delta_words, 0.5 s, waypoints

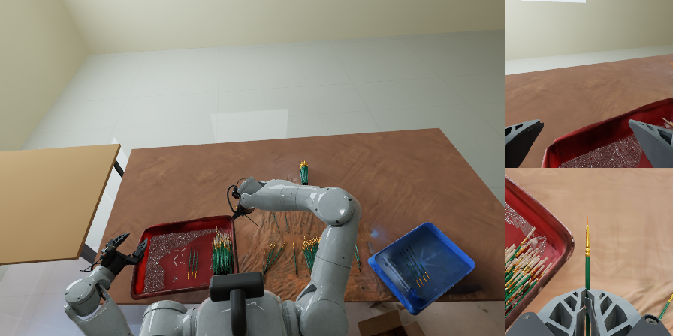R -70 997 585, -22 94 25, 69 -3 72, 4. L -487 934 441, 28 28 92, 96 1 -30, 79. Camera 1152, -2 76 65, 100 3 0

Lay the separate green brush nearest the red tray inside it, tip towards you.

R left 151 up 11 near 70 tipaway 9 ccw 39 tipleft 1 close 4
